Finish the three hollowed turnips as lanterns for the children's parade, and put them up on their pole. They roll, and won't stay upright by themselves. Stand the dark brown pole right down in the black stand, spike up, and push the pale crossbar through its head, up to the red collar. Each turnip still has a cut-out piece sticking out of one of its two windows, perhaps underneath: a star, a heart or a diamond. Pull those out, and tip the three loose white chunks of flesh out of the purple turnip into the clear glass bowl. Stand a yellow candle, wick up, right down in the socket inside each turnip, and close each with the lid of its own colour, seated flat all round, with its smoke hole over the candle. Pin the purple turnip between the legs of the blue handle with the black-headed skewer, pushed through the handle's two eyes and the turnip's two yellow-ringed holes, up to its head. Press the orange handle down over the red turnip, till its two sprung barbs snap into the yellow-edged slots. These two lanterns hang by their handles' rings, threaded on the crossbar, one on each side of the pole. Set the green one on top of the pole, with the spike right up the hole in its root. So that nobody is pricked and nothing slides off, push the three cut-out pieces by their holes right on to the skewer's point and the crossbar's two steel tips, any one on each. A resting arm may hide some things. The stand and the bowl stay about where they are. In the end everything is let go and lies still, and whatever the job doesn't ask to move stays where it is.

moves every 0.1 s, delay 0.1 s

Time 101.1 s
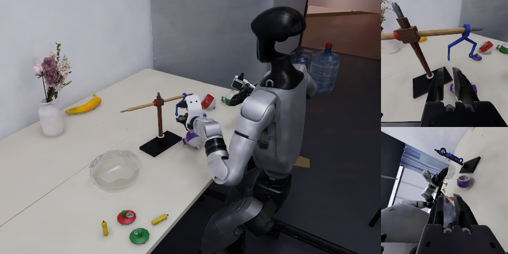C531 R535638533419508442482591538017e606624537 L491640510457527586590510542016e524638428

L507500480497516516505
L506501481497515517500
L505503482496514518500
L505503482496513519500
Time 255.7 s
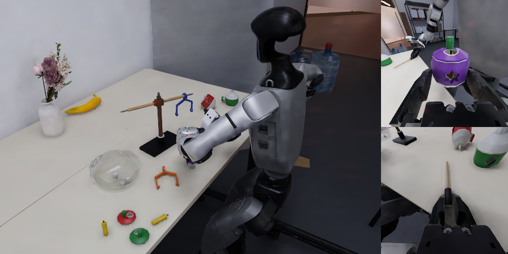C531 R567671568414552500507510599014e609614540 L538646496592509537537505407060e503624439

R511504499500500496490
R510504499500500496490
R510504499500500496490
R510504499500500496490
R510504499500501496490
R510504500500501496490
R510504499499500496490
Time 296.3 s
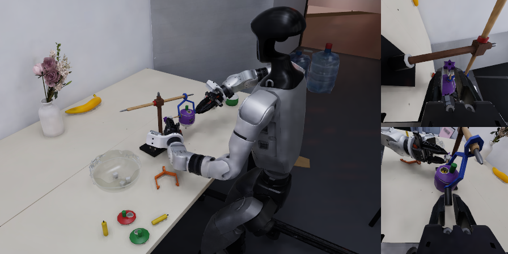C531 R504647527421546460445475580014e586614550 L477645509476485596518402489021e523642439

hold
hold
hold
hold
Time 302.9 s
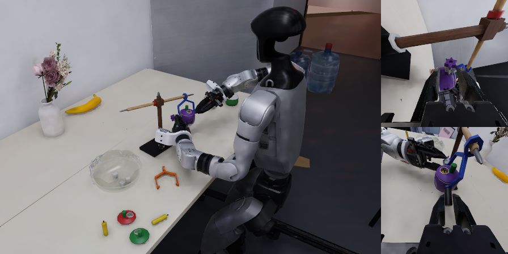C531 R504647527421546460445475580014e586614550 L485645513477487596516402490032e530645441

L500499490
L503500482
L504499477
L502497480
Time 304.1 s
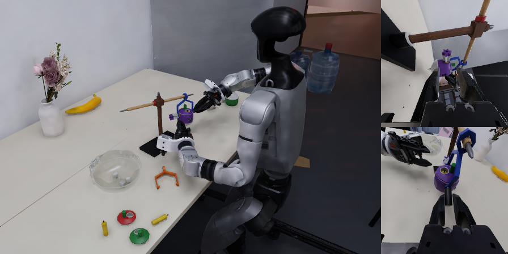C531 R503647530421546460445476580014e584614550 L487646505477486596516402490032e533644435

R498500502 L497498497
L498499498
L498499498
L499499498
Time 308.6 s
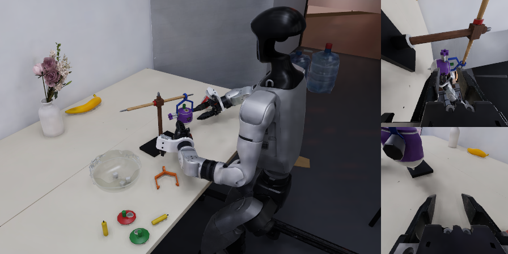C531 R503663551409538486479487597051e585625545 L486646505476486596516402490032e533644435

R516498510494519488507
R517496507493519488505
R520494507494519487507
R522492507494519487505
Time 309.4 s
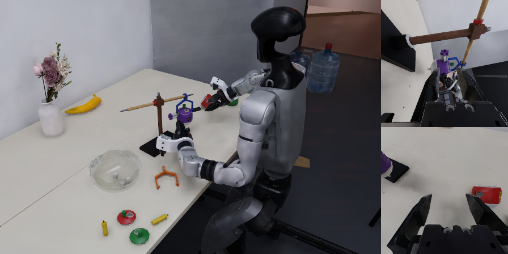C531 R515657560424562522525496597069e594613548 L486646505476486596516402490032e533644435

R534488516498519488508
R535489517497520489506
R536493521497519491506
R535494523497517493500
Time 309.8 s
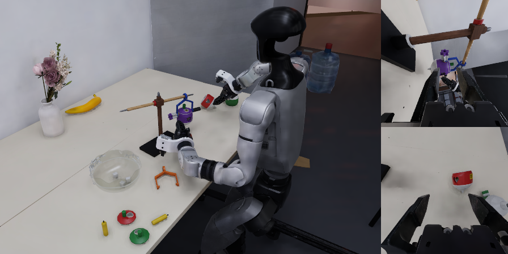C531 R526653567440571537546492588078e598607548 L486646505476486596516402490032e533644435

R531496522498514496500
R527498526498512499500
R526500530499511502500e513498494
R526501532499511502500e512503494
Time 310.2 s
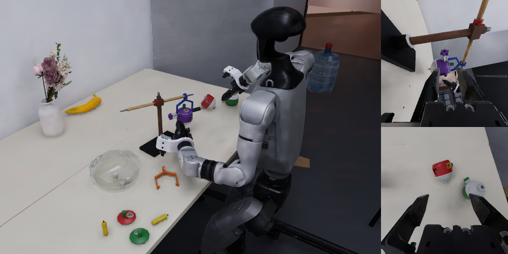C531 R537652575451575544560492580080e602602547 L486646505476486596516402490032e533644435

R518499525501507502500
R514500522501504502500
R514505519500503502500
R515506520500504502500
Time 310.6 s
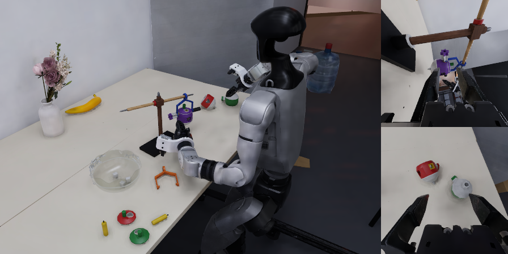C531 R543653583452574547566496575080e605603545 L486646505476486596516402490032e533644435

R513505517501503501500
R511504514501502501500
R510504511
R510504510500502500500e502506498
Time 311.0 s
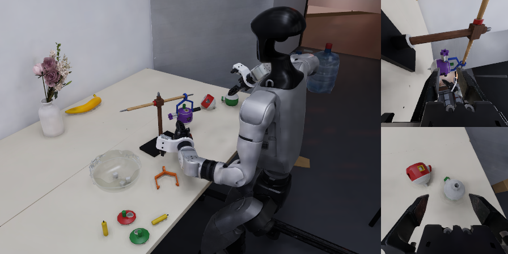C531 R546654588451572549569498573080e606604545 L486646505476486596516402490032e533644435

R510505509e502506498
R510505508
R510503509500501499500
R508503506
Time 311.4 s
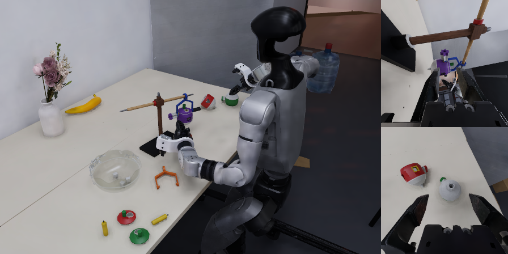C531 R547655590450571549570499572080e606605544 L486646505476486596516402490032e533644435

R506503504
R505502502
R505502501
R505502501
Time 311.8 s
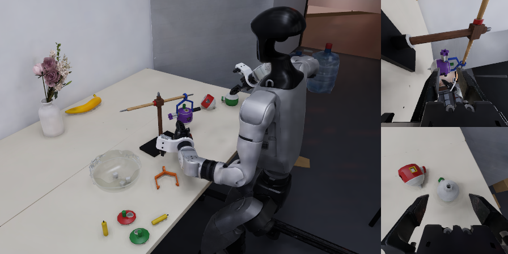C531 R548655591450571549570500571080e606606544 L486646505476486596516402490032e533644435

R505502501
R504502501
R504502501
R505502501
R505502501
R505502501
R505502501
R505502501
R505502501
R505502501
R505502501
R504501501
R502500501
hold
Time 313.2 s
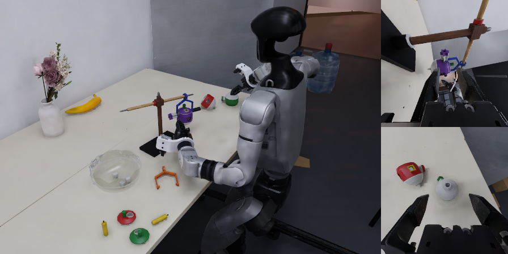C531 R549656591451572549570500571080e606606544 L486646505476486596516402490032e533644435

hold
R500509501501501500500
R500517502
R496521504
R496520506501500500500
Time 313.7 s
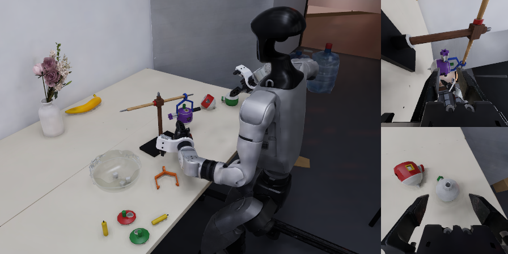C531 R548658592450571550571500571080e606608544 L486646505476486596516402490032e533644435

R497514504
R499513504
R497511504
R495510504
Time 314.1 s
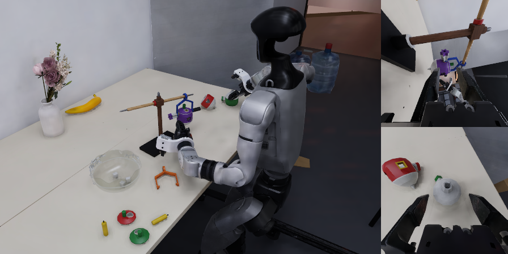C531 R546663594450570551571499571080e603612545 L486646505476486596516402490032e533644435

R498508502
R498507501
R497507502
R495508502
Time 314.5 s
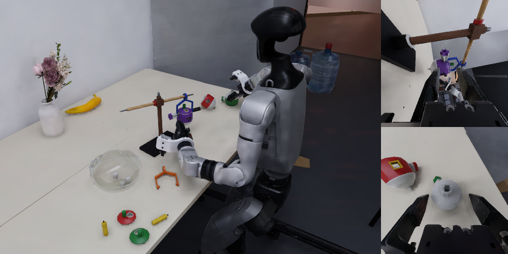C531 R545665596450570551571499570080e601614545 L486646505476486596516402490032e533644435

R496509502
R498507501
R499504500
R499503499
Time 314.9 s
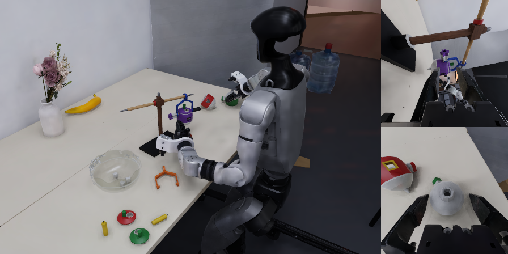C531 R544667597450570551571499570080e599616546 L486646505476486596516402490032e533644435

R498502498
R498502498
R498501498
R498501498
R498501498
R498501498
R498501498
R498501498
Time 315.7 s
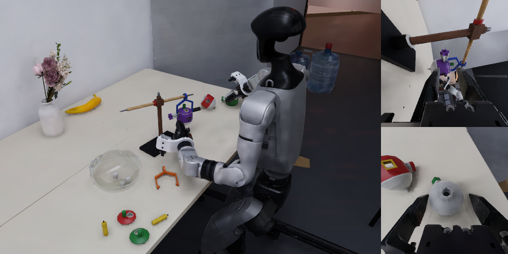C531 R544667597451570551571499570080e599616546 L486646505476486596516402490032e533644435

R498501498
R499501499
R499500499
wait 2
R499500499500500500465
R499500499500500500465
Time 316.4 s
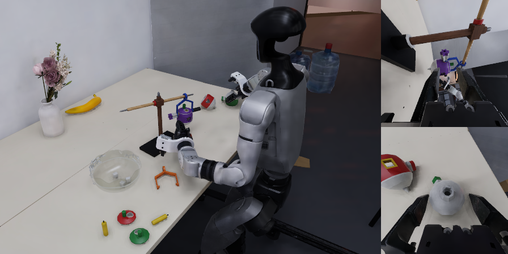C531 R544667597450570551571499571074e599616546 L486646505476486596516402490032e533644435

R499500499500500500478
R499500500500500500486
R499500499500500500486
R499500500500500500486
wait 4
R500486499
R500471497499500501490
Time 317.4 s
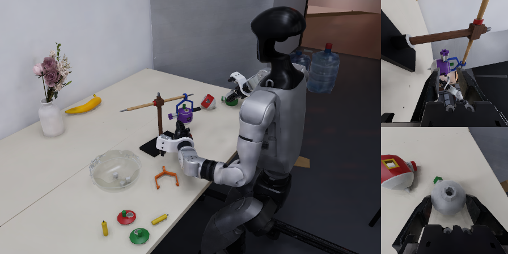C531 R544667596451571551571498571060e599615546 L486646505476486596516402490032e533644435

R498467484494497507490
R495471474491495512490
R493476466488494516490 L509497502502503508506
R488473464487493519490 L517495504504506515506
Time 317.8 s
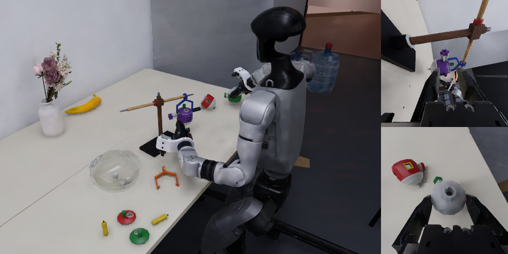C531 R546660590446572544569507572060e605609545 L486645505477485596517402489033e533644435

R486471465488493520490 L524495506504508520509
R486471465488493520490 L525495507505508521506
R486472465488494520490 L526495507505508522509
R487473465487494520490e515512484 L526495507505508522506
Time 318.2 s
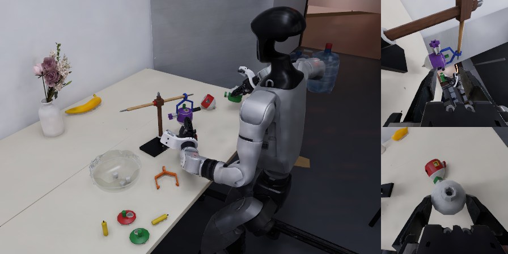C531 R545654577431566528560531574060e611607540 L494643507489475596537409481043e533644434

R487474465487494520490e513517483 L526495506505508522509
R490477464487494519490 L526495506505509522506
R492480463488494517490 L525494507505509522509
R491480462487494518490 L525494507505509522507
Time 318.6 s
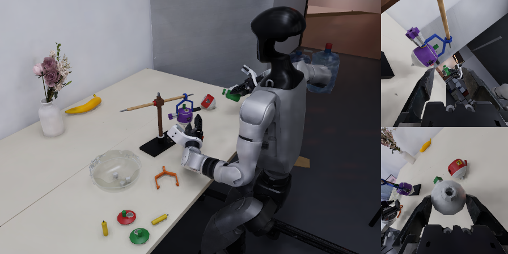C531 R541646565416552514546555570060e616611535 L502641509506468595556423470054e532644435

R490480462487494519490 L525496507505508521509
R491481463487494519490e505519481 L526496506505508521506
R492481463488494519490e504521480 L526496507506508521509
R493483462488493518490 L526495507506508522507
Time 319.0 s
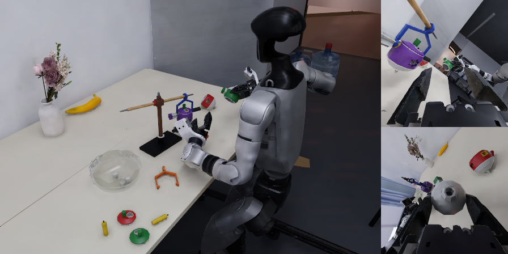C531 R538641553406534502528573563060e619616529 L511639511524466591570441460065e531644436

R494485461489492517490 L526494507506509522507
R495488461488492517490 L526496506505508522500
R497492473491494511490 L518496504504506514500
R498493476492495510490 L516497504504505513500
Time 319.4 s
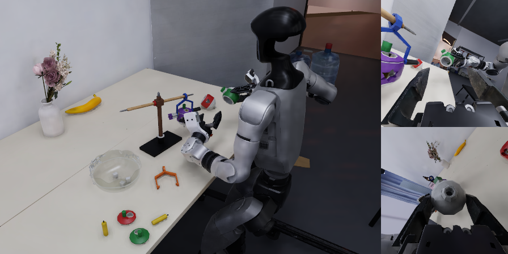C531 R536636542401514492507584554060e619622522 L519637513540468586578462449073e530644438

R498493476493495510490e498513485 L516496504504505513500
R498492474492495512490e497515483 L516496505504505513500
R499495480494495507490 L512497503503504509500
R500496482495495506490 L510497503502503508500
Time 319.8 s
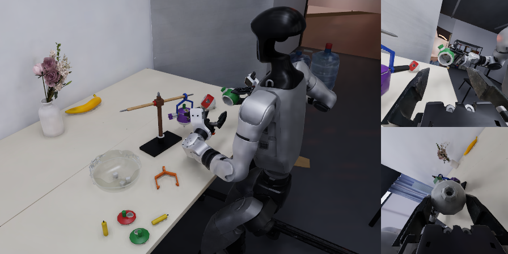C531 R535633535401501487495588548060e618626518 L523636514549472582579475444073e529644439

R500496483495495506490 L510497502502503507500
R500495483495496506490 L509497503503503507500
R500495485496496505490 L508498502502503506500
R500495485496496505490 L507498502502502506500
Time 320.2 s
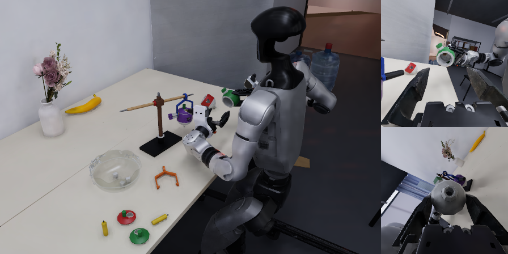C531 R535633532402496483488589545060e618628516 L526635515554474580579483441073e529644440

R500496486495496506490e497506490 L507499502502502506500
R500496486495497506490e497507489 L507497502502502506500
R501497488496497504490 L506498502502502505500
R502499492497498502490 L504498502501501503500
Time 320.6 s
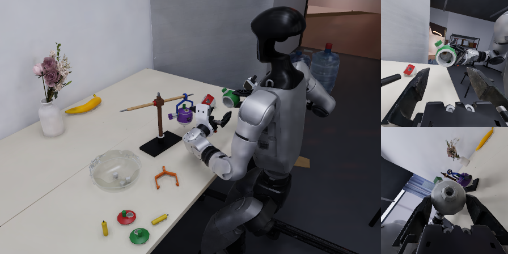C531 R534631529402489481482589542060e616630514 L528635515557476578578488439073e528644441

R501498493497498501490 L502499501
R501498494497499501490 L502499501
R501499494497499501490 L502499501
R501498494497499501490
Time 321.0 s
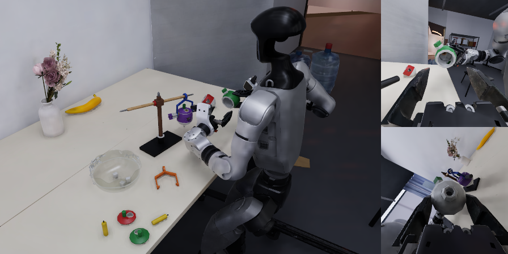C531 R534632528403489480482589542060e616630514 L529635515558476578578490438073e528644441

R501498494498499501490
R501498494
R501498494
R501498495497499501490
R501498495497499501490
R501497496
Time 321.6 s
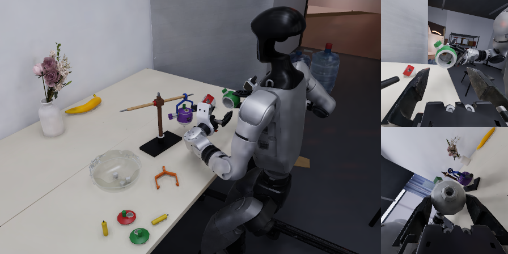C531 R535632528403489480481589541060e616630514 L529635516558477578578490438073e528644441

R501497496
R501497496
R501497497
R501497497
R501497497
R500498497
R501498497
R500498497
R500498497
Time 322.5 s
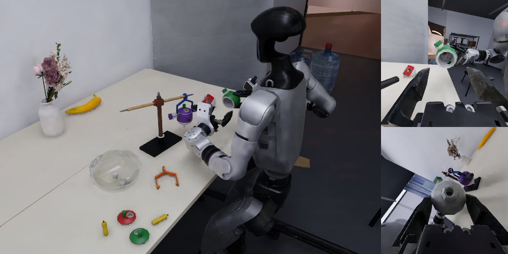C531 R535631527403489480481589541060e617630514 L529635516558477578578490438073e528644441

R500498497
R500498497
R500498498
R500498498
R500499498
R501499498 L504497508500501499500
R501499498 L509494516
R500499498 L512494519
R500499498 L511496517
R500499498 L508497511
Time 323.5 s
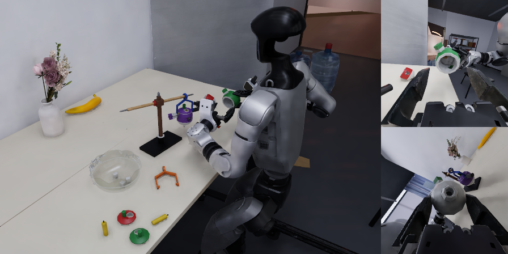C531 R535631527403488480481589541060e617630514 L532633520558476577578489438073e528644444

R501499498 L507497509
R501499498 L507497509500501500500
R500499498 L507496509
R500499498 L505498506
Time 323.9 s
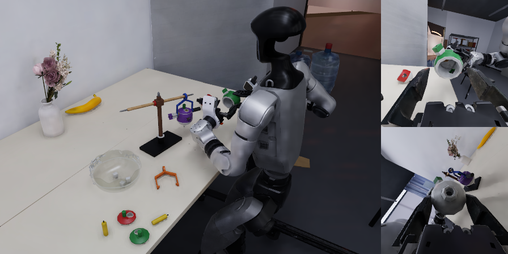C531 R535631527403488480481590540060e617630514 L534632524559476577577489438073e529644447

R500499498 L504500505
R500499498 L504499506
R500499498 L505498507
R500498498 L505499508
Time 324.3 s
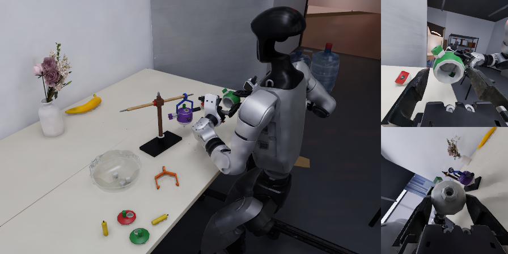C531 R535631527403488480481590540060e617630514 L536631526559475577577489437073e529645448

R500498499 L504500506
L503500504
L501500502
hold
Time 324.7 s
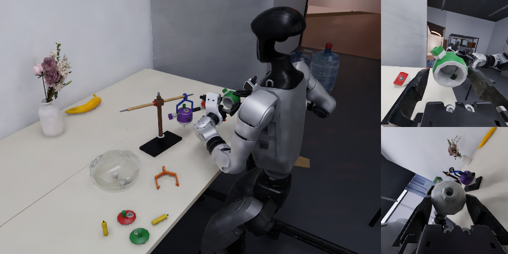C531 R535631527403488480480590540060e617630513 L537631527559476577577489438073e529645449

hold
L501500501501500500472
L501500501501500500472
L500500500500500500484
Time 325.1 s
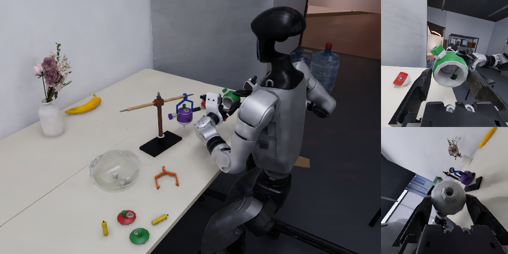C531 R535631527403488480480590539060e617630513 L537631528559476577577489437061e529644449

L500500500500500501486
L500500500500500501486
L500499500500500501486
hold
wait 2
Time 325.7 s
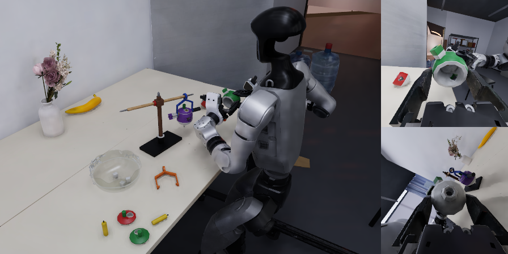C531 R535631527403488480480590539060e617630513 L537631528559476577577489437060e529644449

hold
R500500500500500500514
R500501500500500500511
R500501500500500500507
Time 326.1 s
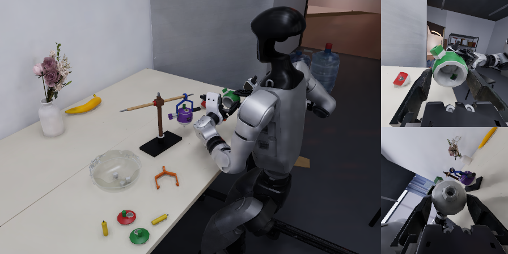C531 R535631527403487480480590539066e617630513 L537631528559476577577489438060e529644449

hold
R500502501
R500502501
R512504503
R524505506
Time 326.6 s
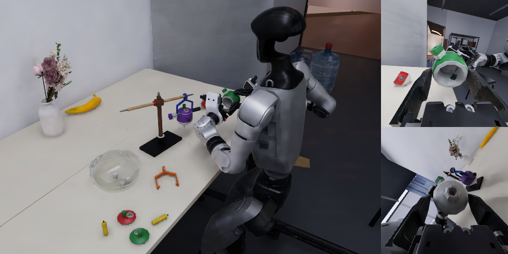C531 R535630526403486479479590539070e617629513 L537631528559477577577489438060e529644449

R533508509
R534507510
R522505508 L500504495499505505490
R510504505 L499508490497510511490
